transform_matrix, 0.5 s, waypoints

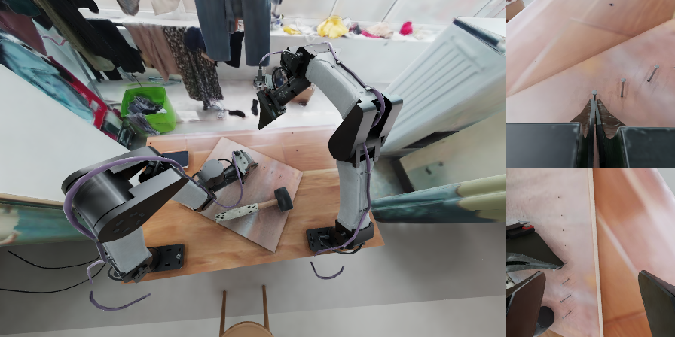R 429 -98 125, -7 71 -71, 68 -48 -55, 87. L 292 -53 38, 46 -88 -13, -89 -46 -4, 1. Camera 60 5 565, 38 -8 -92, -10 -99 5
right matrix: 0.728 0.682 -0.075 0.429 0.522 -0.480 0.705 -0.098 0.445 -0.552 -0.705 0.125; gripper: 0.087
left matrix: 0.022 -0.886 0.463 0.292 -0.134 -0.461 -0.877 -0.053 0.991 -0.043 -0.129 0.038; gripper: 0.001

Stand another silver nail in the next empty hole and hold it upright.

right matrix: 0.726 0.683 -0.074 0.429 0.522 -0.479 0.706 -0.098 0.447 -0.551 -0.705 0.125
left matrix: 0.024 -0.882 0.470 0.292 -0.134 -0.469 -0.873 -0.053 0.991 -0.043 -0.130 0.032; gripper: 0.000
